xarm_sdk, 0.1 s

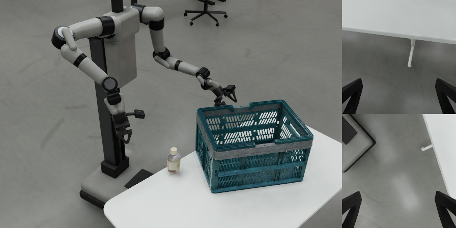R 376 -414 194, 11 11 -99, 76 -64 1, 89. L 589 269 59, 73 11 -67, -3 -98 -19, 89. Base. Camera 1301 -1449 1250, -45 69 -56, 84 55 0
right.set_servo_cartesian([375.8, -413.7, 193.6, 179.4, -8.8, 49.9])
right.set_gripper_position(844)
left.set_servo_cartesian([589.1, 268.5, 58.8, -164.0, -45.5, -13.5])
left.set_gripper_position(843)
base.move(0.0, 0.0, 0.0)

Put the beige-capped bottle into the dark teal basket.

right.set_servo_cartesian([375.8, -413.8, 193.6, 179.4, -8.8, 49.9])
base.move(9.8, 1.1, 0.5)
